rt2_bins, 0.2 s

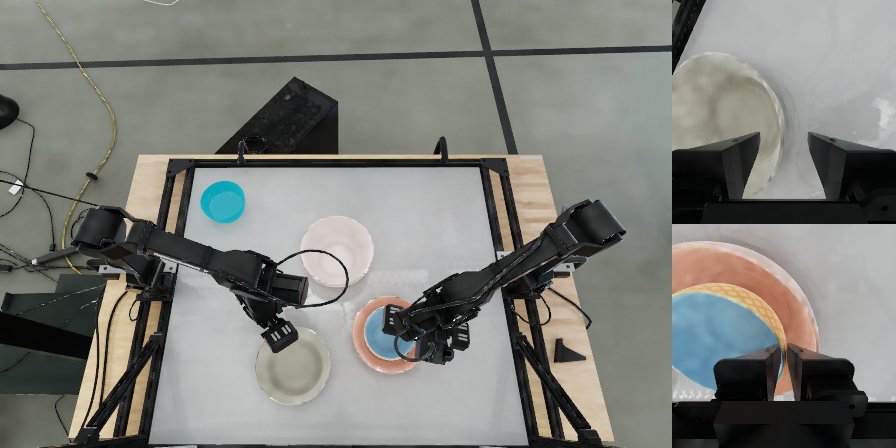R -140 -175 68, -18 19 -97, -19 -97 -15, 5. L -128 157 75, -39 -4 -92, 73 59 -34, 44. Camera -284 -2 1008, 42 0 -91, 0 -100 -1

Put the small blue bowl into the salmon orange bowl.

0 128 128 124 128 128 128 255 125 126 118 128 128 128 117
